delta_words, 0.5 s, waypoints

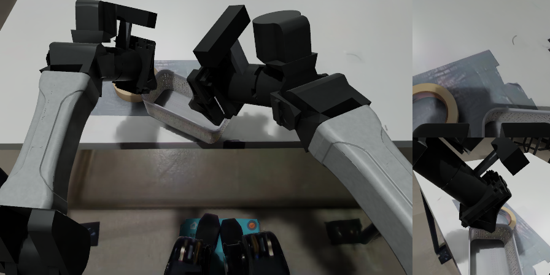R -15 444 404, -75 39 53, 52 -12 84, 48. L -125 525 507, 40 64 66, 89 -8 -46, 3. Camera 611, -2 81 58, 100 2 0

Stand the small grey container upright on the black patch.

R left 47 down 84 away 20 tipnear 4 ccw 3 close 1 L right 0 close 3
